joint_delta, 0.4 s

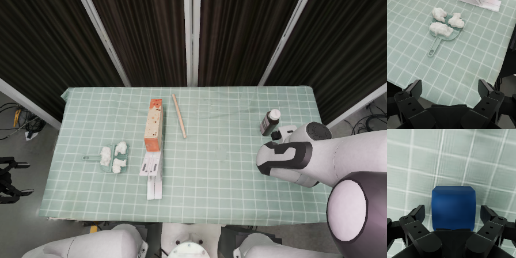R joints -7 5 -6 -164 3 168 -73, 344 -329 41, 0 0 -100, 22 -97 0, 85. L joints 15 -11 55 -146 -16 118 95, 195 555 179, 23 -44 -87, -89 -46 0, 85. Camera 110 1 915, 38 2 -93, 6 -100 1

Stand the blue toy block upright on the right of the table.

R497399491491457408530499 L500500500500500500500499
